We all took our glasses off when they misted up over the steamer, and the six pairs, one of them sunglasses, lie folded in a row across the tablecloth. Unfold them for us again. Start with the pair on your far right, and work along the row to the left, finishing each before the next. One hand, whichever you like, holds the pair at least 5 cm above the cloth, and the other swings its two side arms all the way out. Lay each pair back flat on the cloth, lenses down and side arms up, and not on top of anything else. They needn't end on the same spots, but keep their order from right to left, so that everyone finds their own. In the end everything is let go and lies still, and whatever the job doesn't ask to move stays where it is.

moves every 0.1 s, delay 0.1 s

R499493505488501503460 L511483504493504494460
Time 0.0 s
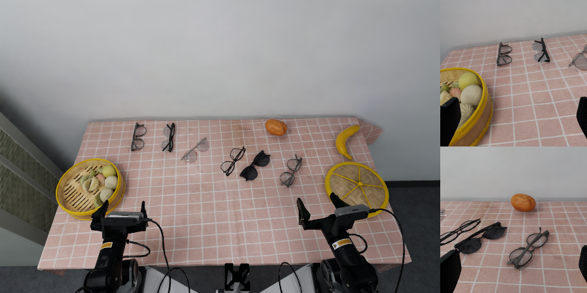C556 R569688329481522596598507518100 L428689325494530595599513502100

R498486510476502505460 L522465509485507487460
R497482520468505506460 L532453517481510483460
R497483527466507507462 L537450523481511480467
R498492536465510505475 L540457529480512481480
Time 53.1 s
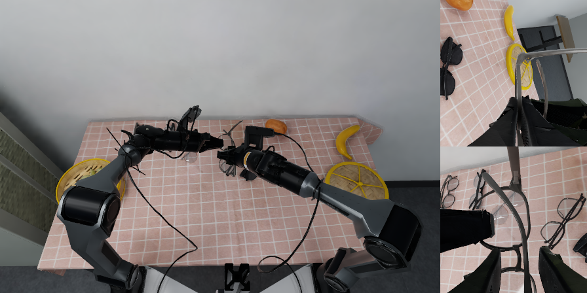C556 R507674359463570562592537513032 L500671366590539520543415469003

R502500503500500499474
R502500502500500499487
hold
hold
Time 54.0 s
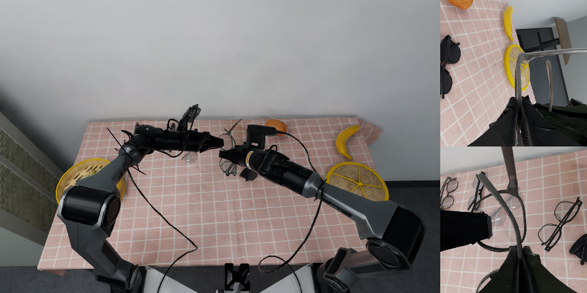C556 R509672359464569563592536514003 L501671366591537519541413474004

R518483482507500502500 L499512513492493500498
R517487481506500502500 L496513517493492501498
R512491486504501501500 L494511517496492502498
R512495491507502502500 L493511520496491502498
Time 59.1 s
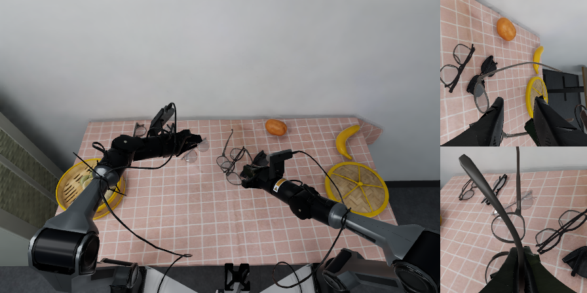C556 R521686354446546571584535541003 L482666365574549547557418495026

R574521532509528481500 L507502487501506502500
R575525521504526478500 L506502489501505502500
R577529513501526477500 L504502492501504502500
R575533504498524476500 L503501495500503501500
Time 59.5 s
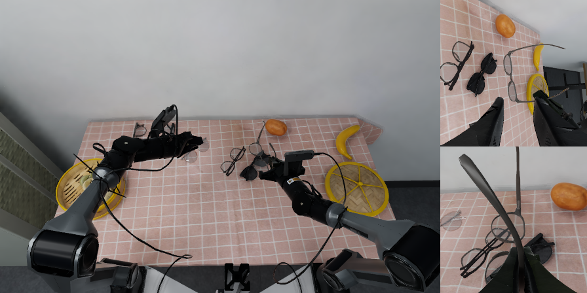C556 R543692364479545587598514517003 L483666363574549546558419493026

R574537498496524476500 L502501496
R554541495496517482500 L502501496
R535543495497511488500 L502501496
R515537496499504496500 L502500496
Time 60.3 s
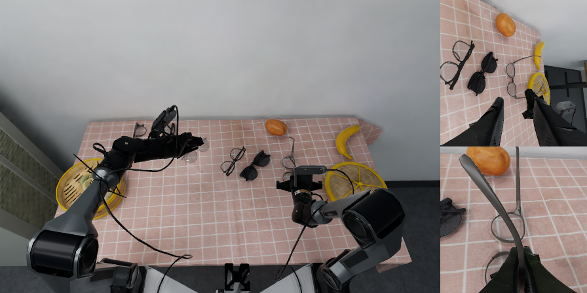C556 R566713363511551585599489493003 L483666363574549546559419492026

R502501500 L502501496
R503501499 L502501496
R503501499 L502500496
R503501499 L502500496
R503502499 L502500497
R503501499 L502501498
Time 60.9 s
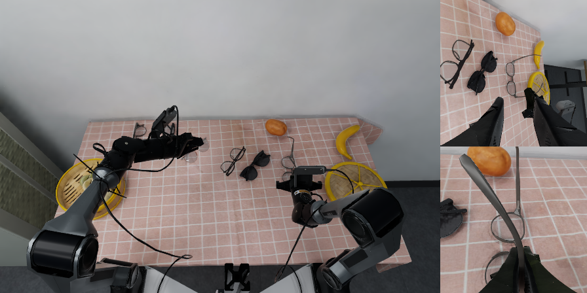C556 R565713363511550586599489493003 L483666363574549545559419492026

R502501500 L501500498
R502501500 L502500498
R502501500 L502500498
R502501500 L501500498
R502501500 L501500498
R502501500 L501500498
R501501500 L501501498
L501500498
L501500498
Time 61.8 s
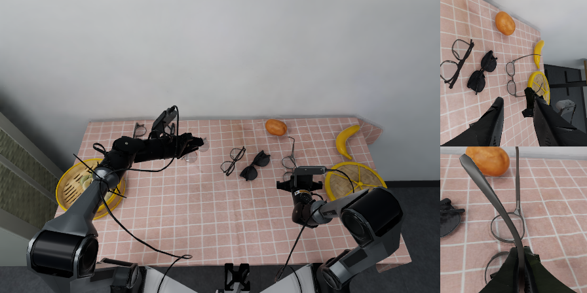C556 R566713363512550586599489493003 L483666363574549545559419492026

L501500498
L501500498
L501500498
hold
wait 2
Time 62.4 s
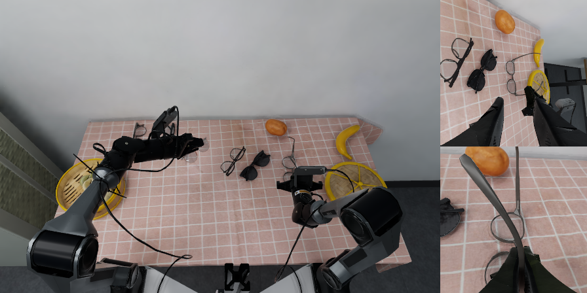C556 R566713363512550586599488493003 L484666362575550544559419492026

hold
hold
R500500500500500500528 L514517508500507510500
R500500499500500500528 L527534517500513521500
R497485482501500500516 L536546524501517528500
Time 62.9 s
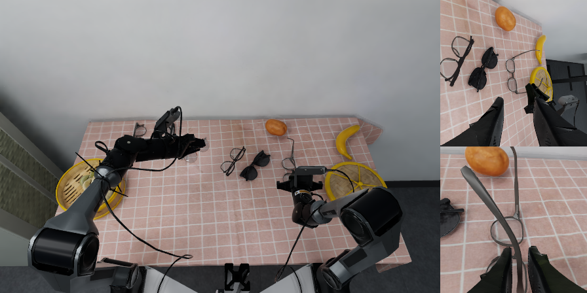C556 R566713363512550586599488493021 L486669362574554540562423488026

R495471466502500499500 L538552528503516530500
R488459462502499506500 L539551530507515529500
R483458466501499514500 L540549531509514527500
R471454482502494525500 L543546530512514524500
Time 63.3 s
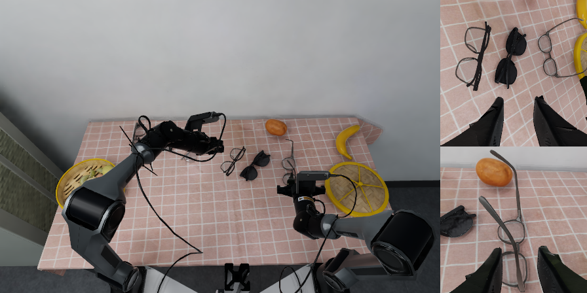C556 R563702354509546588599492494030 L500685369560576526579448469026

R461451496504489532500 L546545528514513523500
R458442505507486533500 L549542525515513520500
R460436507509484532500 L551540524516512518500
R466430503510483528500 L549542523515510513500
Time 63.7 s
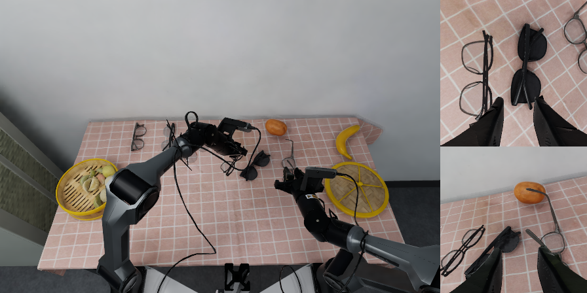C556 R553686353487540591597525503030 L515701376543586527582476448026

R471427499510482525500 L547545523513508509500
R480432491506482518500 L530531518508504504500
R487437485502481512500 L516515512505501501500
R496457481497485504500 L507501508503499498500
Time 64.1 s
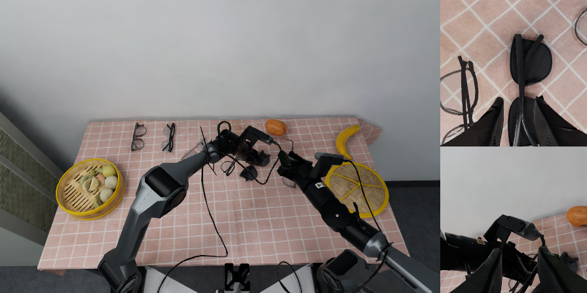C556 R546664353463525590585549521030 L527715381535588532578492437026

R506480482492493498500 L505496508503498497500
R522496481484500491500 L504496507502498497500
R521502487487502492500 L503497507502498498500
R513500491492501495500 L503497506502498498500
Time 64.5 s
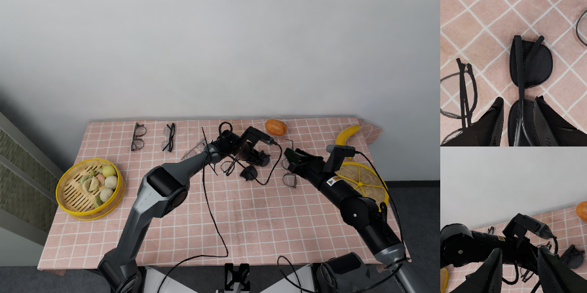C556 R549657349458534584584549522030 L528715381535588532578492437026

R503498494497499498500 L503497506502498498500
R499496496 L503497506502498498500
R499495497 L504498505502498497500
R499494498 L504498505501498497500
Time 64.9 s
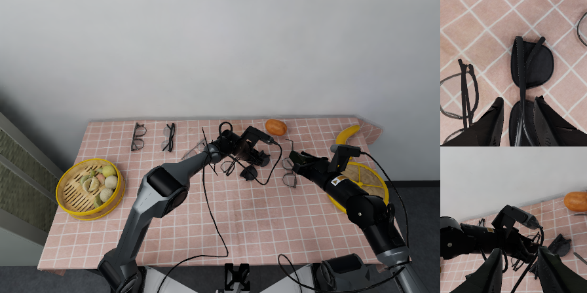C556 R552658348459539582586548519030 L527715382535588533578493438026

R499494498 L504498505501498497500
R499494497 L503498505
R499494497 L503498505
R499495497 L503498505
R499495497 L503498505
R499495498 L503498504
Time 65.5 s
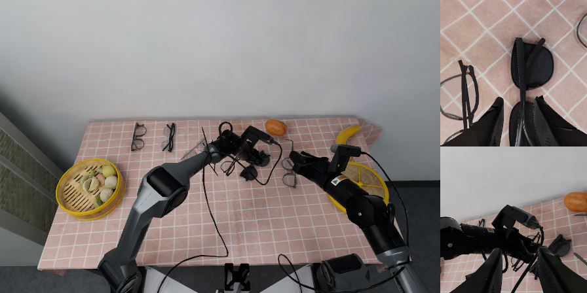C556 R552658348460539583586548519030 L528715382535588533578493438026

R499495498 L502499503
R499495497 L501500502
R499494497
R499495497
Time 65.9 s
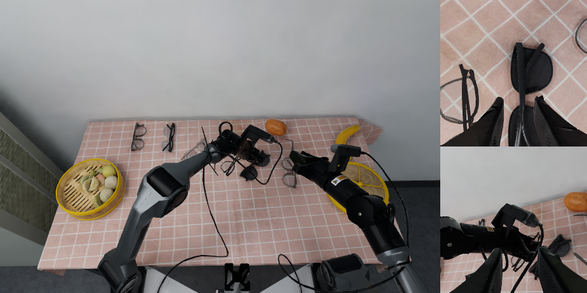C556 R552658348460539583586548519030 L528714383536587534578492438026

R499495497
R499495497
R499495497
R499495498
R499495498
R499495498
R499496498
R499496498
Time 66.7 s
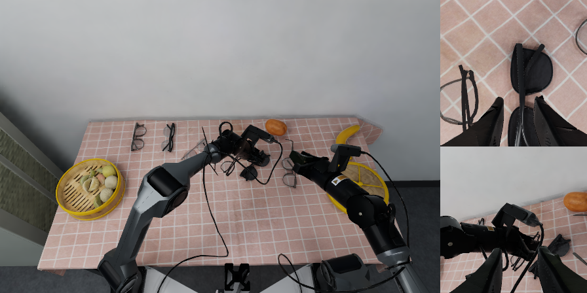C556 R552658347460540582586548519030 L528714383536587535578492438026

R499496498
R499496498 L506512503
R499496498 L513524506
R499496498 L516532509
R499496498 L517535510
R499496498 L513526507
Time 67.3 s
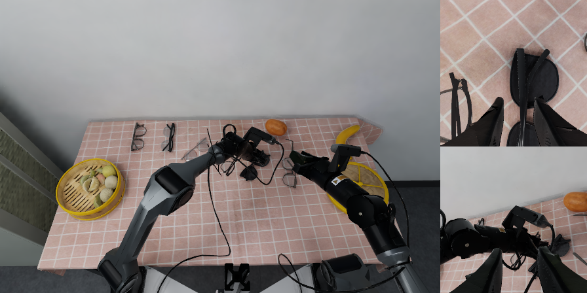C556 R552658347460540582586548519030 L532722386536587534579491439026

R499496498 L509516505
R499496498 L507509503
R499496498 L507506503
R499497499 L505504502
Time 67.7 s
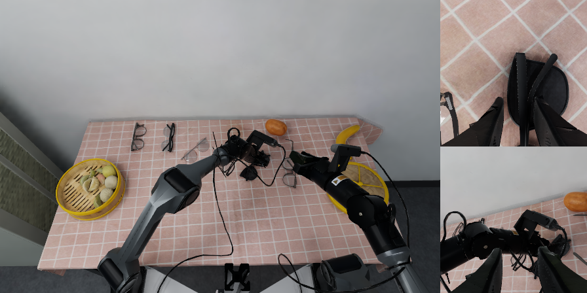C556 R552657347459540582586548519030 L534729388536587534579491440026

R499498499 L503502500
hold
hold
L500500498501502501483
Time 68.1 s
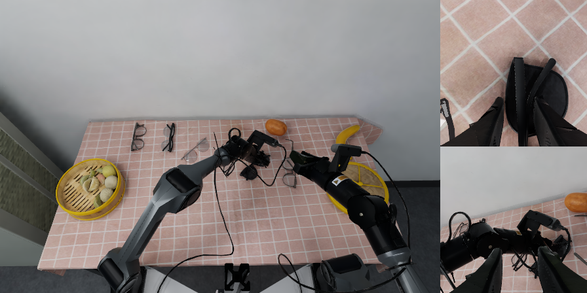C556 R551657347459539582586548520030 L535729388536587534579491440026

L500501498500502501483
L500501499500502501492
L499501499500501501495
L499500499500501501495
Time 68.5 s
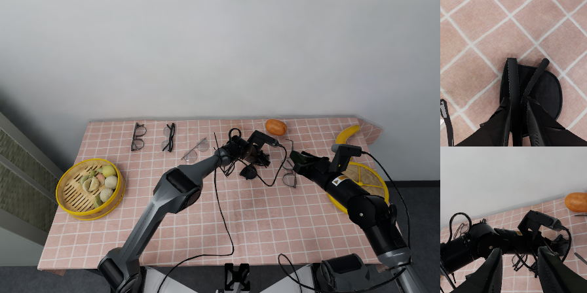C556 R552657347459539582585548519030 L535729388537586534579491439014

L499501499500501501495
R499516498488501507500 L499478498500501500504
R498533497475502514500 L499455497
R493536493468501522500 L498437491497501493500
R487534491465499527500 L498423487496500486500
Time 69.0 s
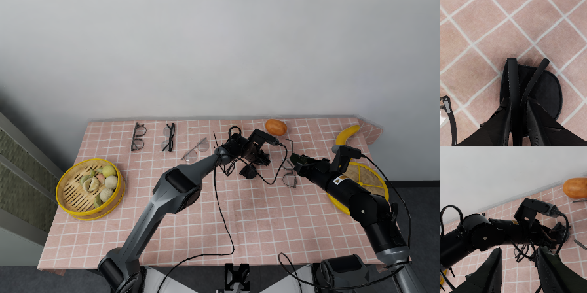C556 R552661346457547577582557511030 L535724387536587533579490439014

R479518494470496533500 L497422483495499480500
R474505499475495537500 L492428481493498479500
R465505512484496530500 L488433481494497478500
R457510524491497522500 L487433482495496476500
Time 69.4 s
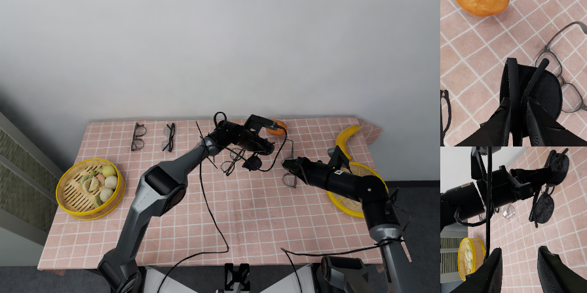C556 R546668344439553559558580489030 L536700382553579529576470442014

R469511521496499512500 L485432483497495475500
R487509513498501506500 L483431484498494475500
R498506506498502503500 L488452490499496483500
R499504502 L493474495500498491500
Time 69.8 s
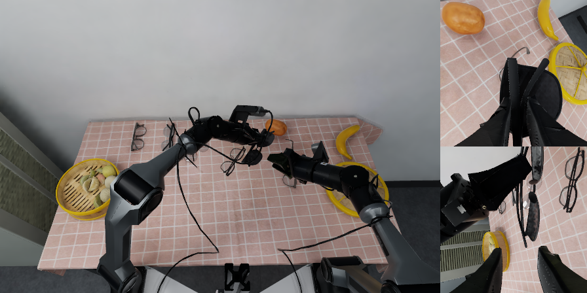C556 R536670350430547554547587485030 L532678377571564530568449448014

R500505501 L496491498501499497500
R500505502 L496499498
R500505501 L497498499
R500505501 L497496499
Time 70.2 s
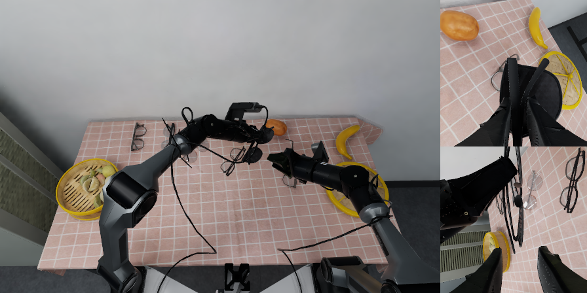C556 R536670350430547554547587485030 L531675377573561531567446449014

R500505501 L497495499
R500505501 L498495499
R500505501 L498495498
R500504501 L498495498
R500502501 L497495499
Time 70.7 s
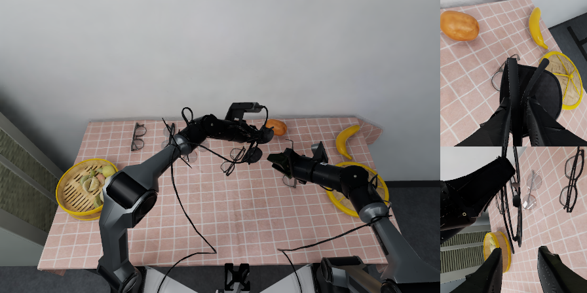C556 R536671350430547554546587484030 L531675377573561532567446449014

L497495499
L497495499
L497495498
L498495498
L498496499
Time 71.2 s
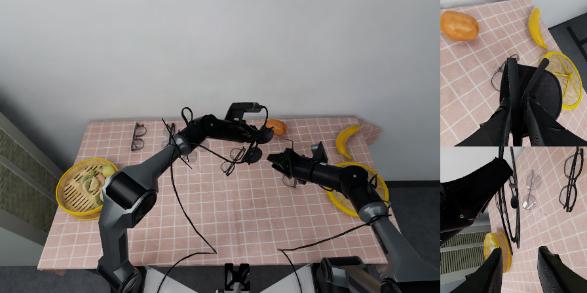C556 R536671350430547554546587483030 L531675376573560532567446449014

L498497499
L498498499
L499498499
L499497499
L498497499
L498497500
L498497500
L498497499
L498497499
R492505504498500503500 L499497499
R485509508497501506500 L499497499
R487508507497501506500 L498497499
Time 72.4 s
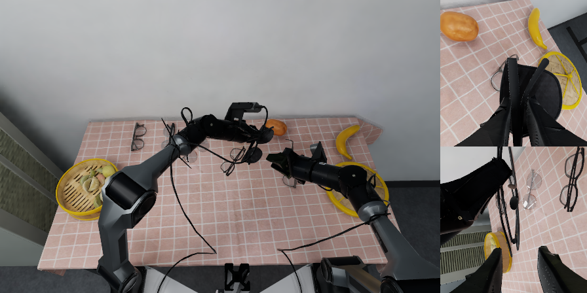C556 R535672351430547554544588482030 L531675376573560532567446449014

R488507508498501504500 L498498500
R488506507 L498497500
R487507507 L499497499
R490505506 L499497499
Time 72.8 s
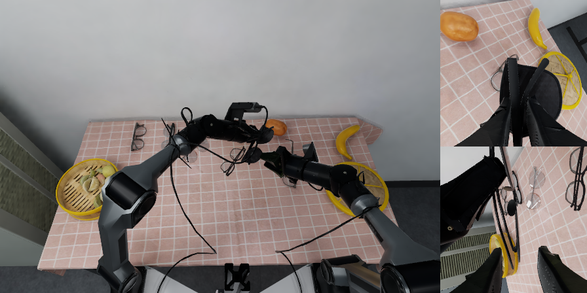C556 R531675354429545553540589479030 L531675376573560532567446449014

R492503506 L498497499
R493502505 L498497500
R494501504 L498497500
R493500505 L499497499
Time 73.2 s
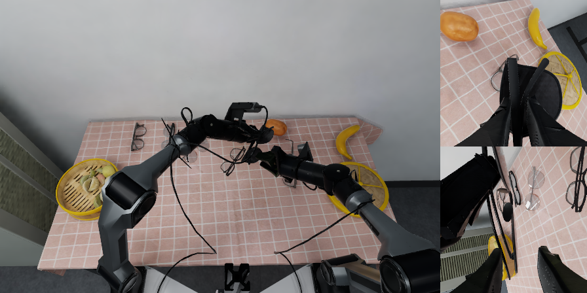C556 R529677355429546553541589478030 L531675376573560532567446449014

R493499505 L499497499
R493498505 L498497499
R496497504 L498497500
R497496502 L498498500
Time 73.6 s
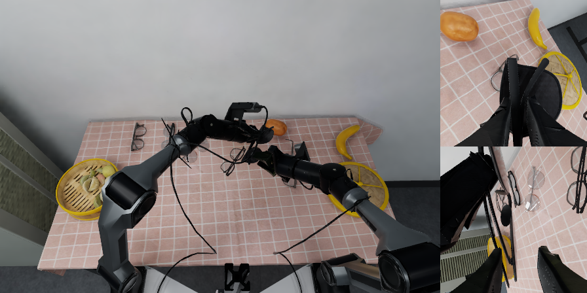C556 R527679356429546553541589478030 L531675376573560532567446449014

R498496501501500501471 L499498499
R498496501501500501471 L498498499
R498496501501499501485 L498497499
R499498500 L499496500
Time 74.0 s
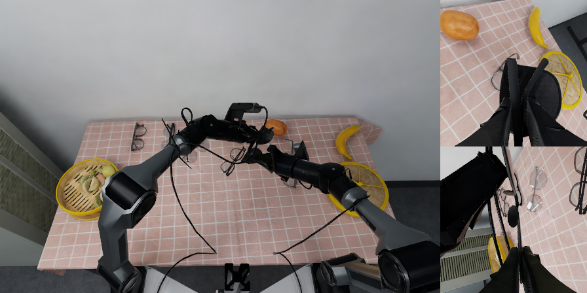C556 R526678357428545553541589480003 L530675376573561531567446449014

L499495500
L499495500
L499495500
R500498500 L499495500
L499496500
L499496500
L499496500
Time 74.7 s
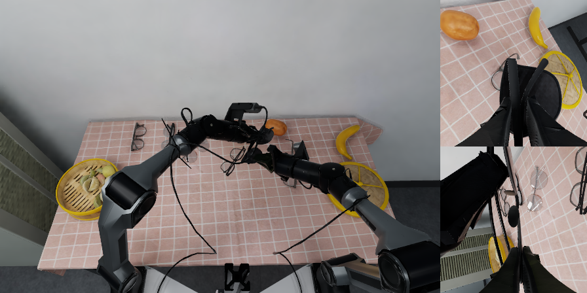C556 R526678357428545553541589480003 L530675376573561531567446449013

L499496500
L499497500
L499497500
L499497500
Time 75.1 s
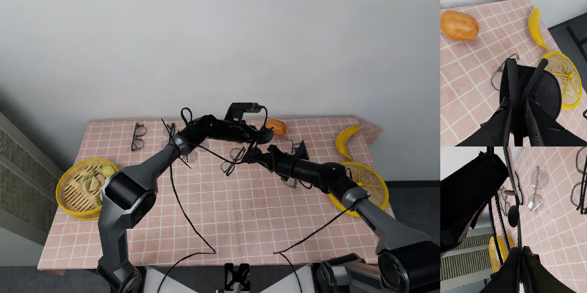C556 R526677357428544553540589480003 L530675376573560532567446449013

L499497500
L499498500
L499498500
L500498500
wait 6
L510494494500500500514
L520489489
L517490491500500500496
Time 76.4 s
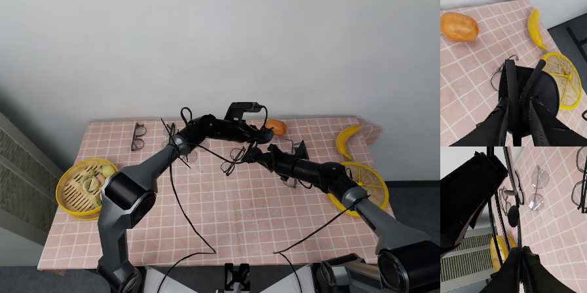C556 R526677357428544553539589478003 L531674376573560532567446449022

L513495492499501500491
L513499489
R498500499 L514499488498503499500
R497501497506495495498 L508494485496502499500
